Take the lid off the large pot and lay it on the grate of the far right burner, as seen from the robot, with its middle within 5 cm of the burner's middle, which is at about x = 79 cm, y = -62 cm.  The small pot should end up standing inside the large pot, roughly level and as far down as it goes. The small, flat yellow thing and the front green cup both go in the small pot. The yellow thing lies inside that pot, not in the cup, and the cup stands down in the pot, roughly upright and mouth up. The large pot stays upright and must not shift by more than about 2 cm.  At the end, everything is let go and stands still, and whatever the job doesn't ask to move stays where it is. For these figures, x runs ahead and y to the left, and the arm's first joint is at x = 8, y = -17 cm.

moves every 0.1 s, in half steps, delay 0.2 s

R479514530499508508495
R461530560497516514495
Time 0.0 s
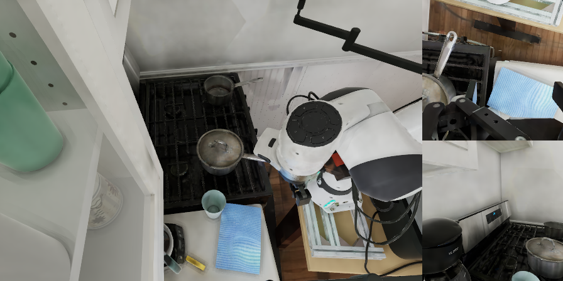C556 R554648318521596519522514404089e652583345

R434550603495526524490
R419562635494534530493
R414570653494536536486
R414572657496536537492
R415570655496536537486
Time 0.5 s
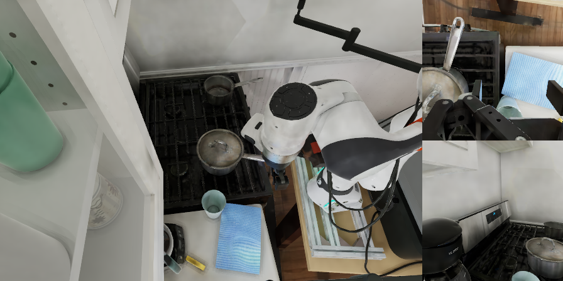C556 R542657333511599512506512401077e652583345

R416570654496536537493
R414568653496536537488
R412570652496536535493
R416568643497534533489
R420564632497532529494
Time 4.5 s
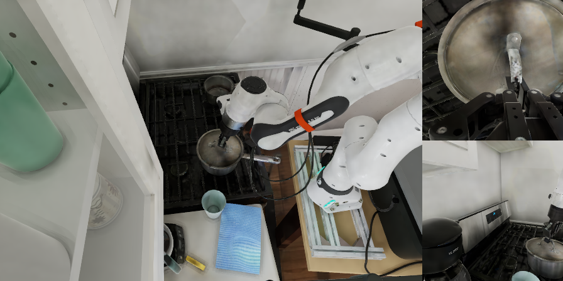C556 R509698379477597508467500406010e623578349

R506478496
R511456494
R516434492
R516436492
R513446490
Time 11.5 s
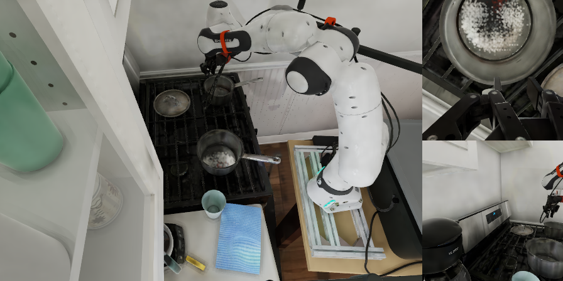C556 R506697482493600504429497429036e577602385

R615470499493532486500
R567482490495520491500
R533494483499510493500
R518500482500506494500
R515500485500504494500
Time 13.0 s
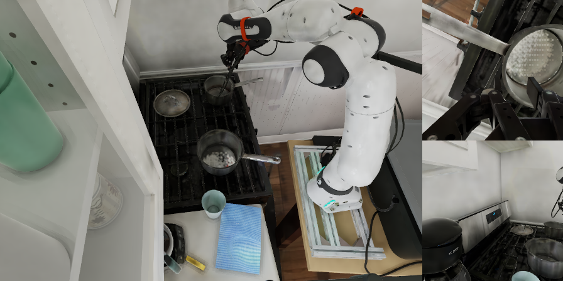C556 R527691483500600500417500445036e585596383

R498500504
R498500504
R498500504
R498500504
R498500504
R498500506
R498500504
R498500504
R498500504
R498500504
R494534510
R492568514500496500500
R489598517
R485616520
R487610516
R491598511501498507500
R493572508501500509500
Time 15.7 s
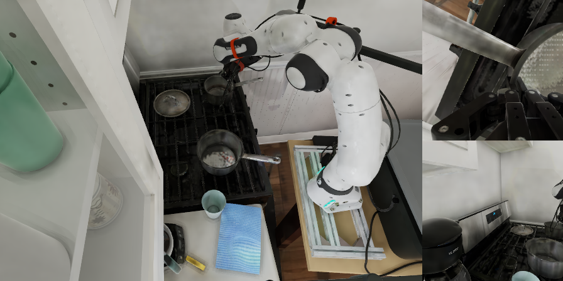C556 R525715486503600500418502443005e578604389

R501500498500500504495
hold
hold
hold
hold
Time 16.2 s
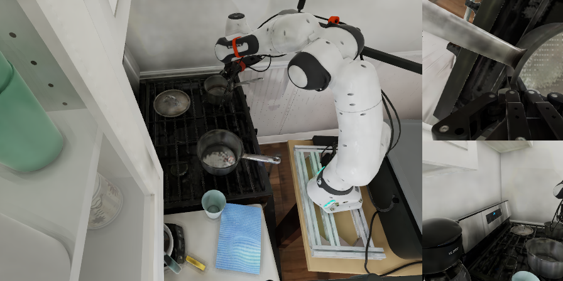C556 R526715486500600500418500443005e579603389

R499484497
R499466497
R499442497
R501416498
R501420498
R503432497
R505450498
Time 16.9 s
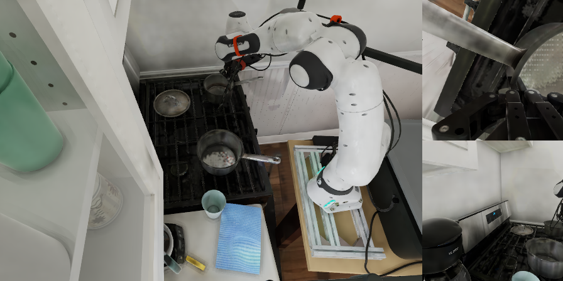C556 R525711486498600501418499443005e580602388

R509466499499500493496
R509474499499500493496
R506476500499500493496
R504480502
R499488502
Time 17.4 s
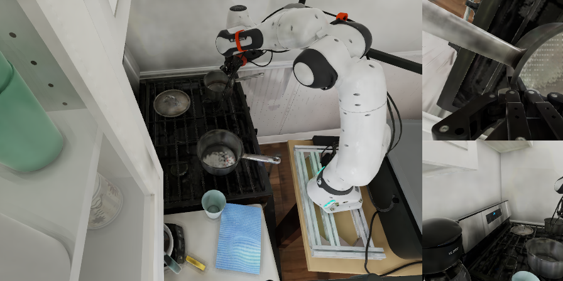C556 R526706486499600500418499442005e582600387

R498496499
hold
R498504499
R500504500
R501504503
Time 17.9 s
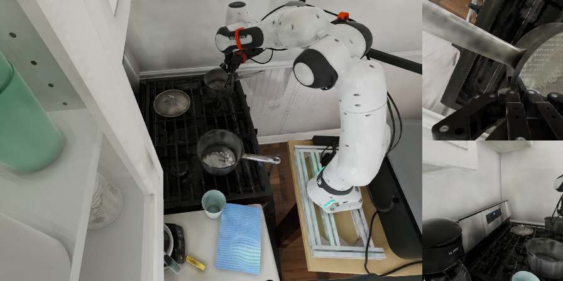C556 R525704485500600500418500443005e582599386

R501504503
R498492480502494501496
R493478454503486499496
R487456415503474499496
R483436383503466499496
R484420359502458501496
R487414346502454501496
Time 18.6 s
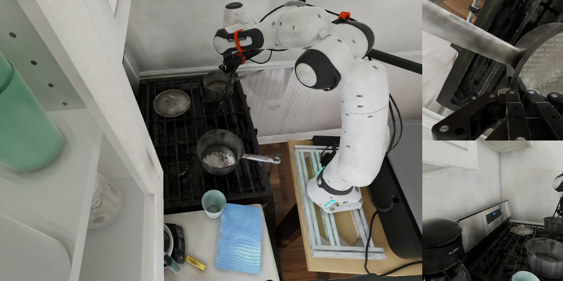C556 R523701479504600501423504437005e584596382

R492416339500452500496
R495420338500452500496
R495428338500452500496
R495436338500452500496
R493444337500452500496
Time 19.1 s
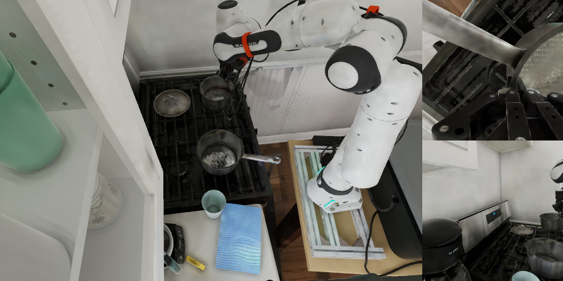C556 R518686453506600504442507419005e595585369

R493450337500452500496
R491458337503450499496
R490464338503450499496
R490468338503450499496
R490470340503450499496
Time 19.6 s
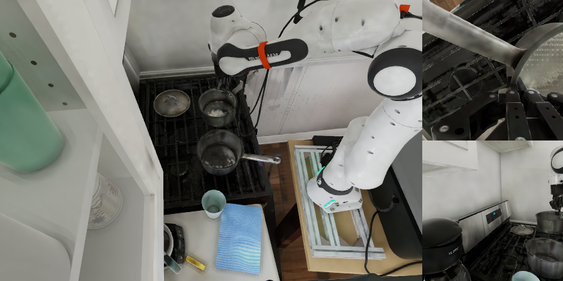C556 R514677425507600507466509406005e607580358

R492488361502458501496
R493506379502464501496
R499538418502476501496
R500562448501484503496
R495580474500490504496
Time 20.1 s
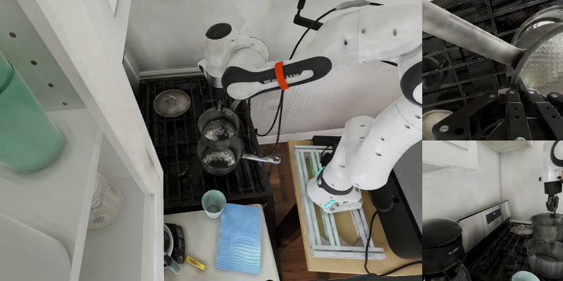C556 R512676399508599509488510401005e614578353

R492590488502494505496
R488594493502496505496
R483594493502496505496
R483594495502498505496
R483592495502498505496
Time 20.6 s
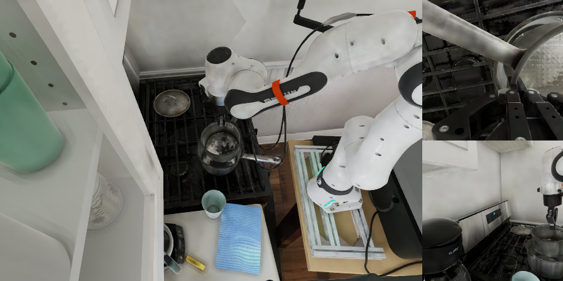C556 R513692395508599509491510401005e611578353

R483580495502498505496
R484568496500498504496
R484552496500498506496
R486540497501498507496
R486524497501498507496
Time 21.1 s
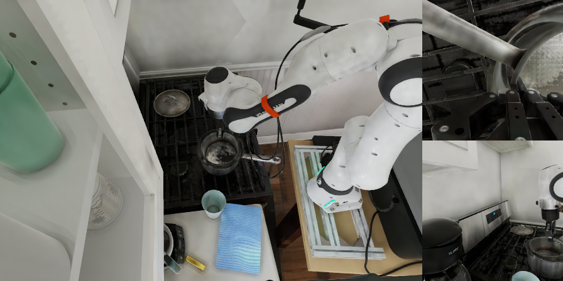C556 R512706395509599509491510401005e604580355

R490510498501498507496
R490506498502498505517
R492506499500498504517
R492506499500498504515
R493506497500498504507
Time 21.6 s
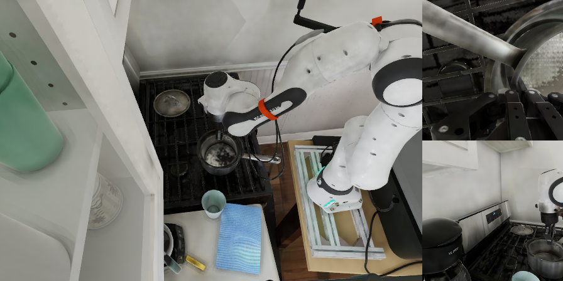C556 R511708395508599509491510401015e602580355

R495506496
R500508496
R503508497
R505508498
R504506500
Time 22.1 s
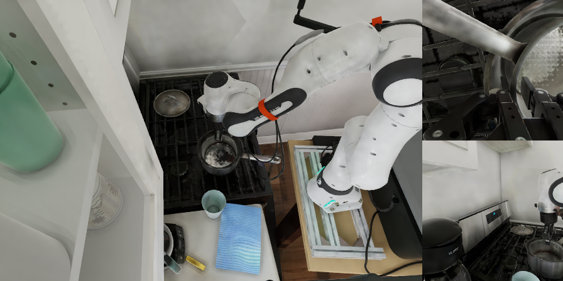C556 R510709394506599510491510401022e602580355

hold
hold
hold
hold
hold
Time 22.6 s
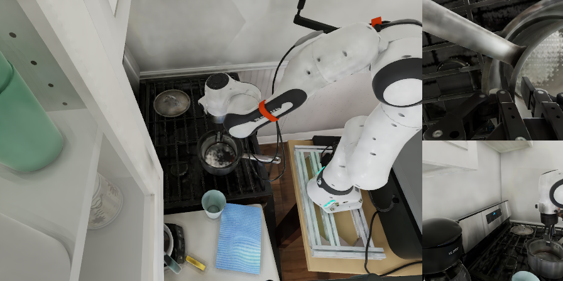C556 R511709394506599509491510401022e602580355

hold
R495460491
R492424482
R489414433500502504500
R487418384500508506500
R488442338498514510500
R492464307497518514500
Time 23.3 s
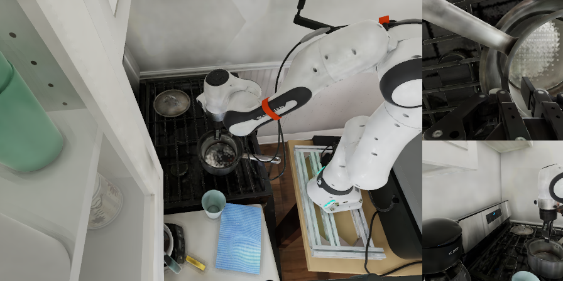C556 R507701389503599511492511401022e606579353

R497480296494520515500
R495486299494522519500
R493494305494524521505
R492498309494524521505
R491510311494524521505
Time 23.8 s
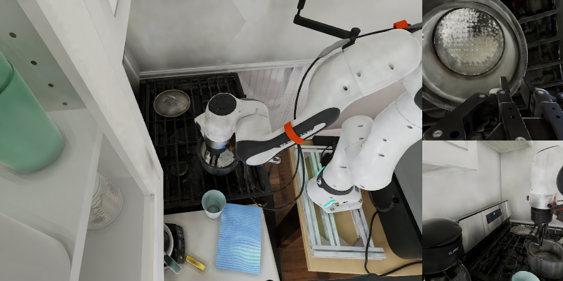C556 R503696353493599511482510402023e613578347

R488520312494524521500
R486534317496522520500
R480548321497522518500
R477562322497522518500
R471568322495522517500
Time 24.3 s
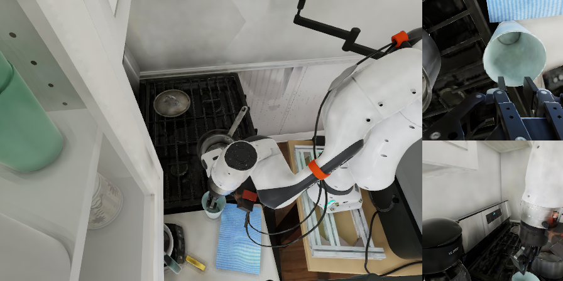C556 R501699318479597511469504405027e611579342

R466570318495522517505
R461572316495522517505
R460568324493522517505
R460568334494522515500
R465550389499518508500
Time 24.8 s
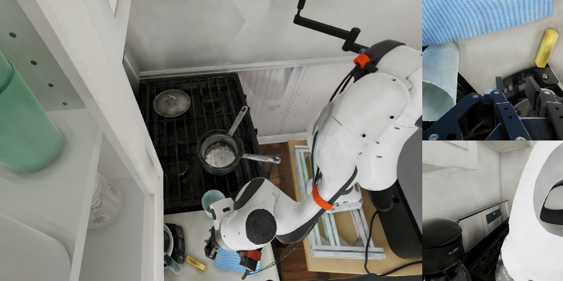C556 R499710286467594512460498409033e596582338

R470532440503514503500
R473516481504510502500
R478504502506508502500
R484500507506506502500
R490500504506506502500
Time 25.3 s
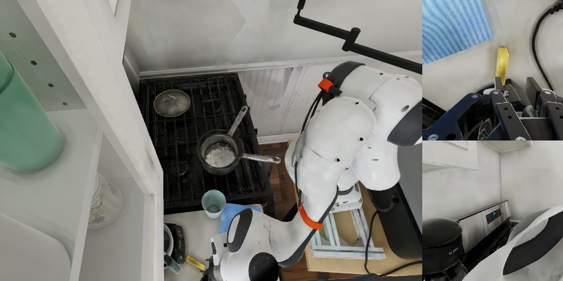C556 R496716271465593511455494411034e584588333

R494502500504504502500
R496504498
R498504499
hold
hold
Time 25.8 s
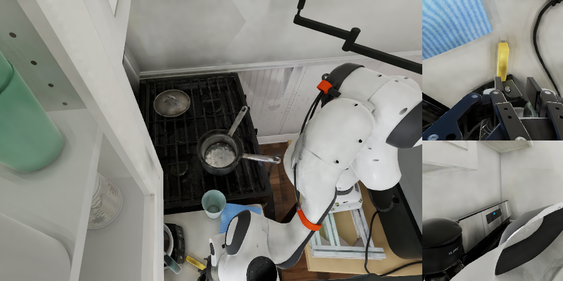C556 R494716272465592514453495412034e583589333

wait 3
R489526506502500494500
R477552514503498488500
R466578519503498486500
R460594518502496486500
R462596515502496490500
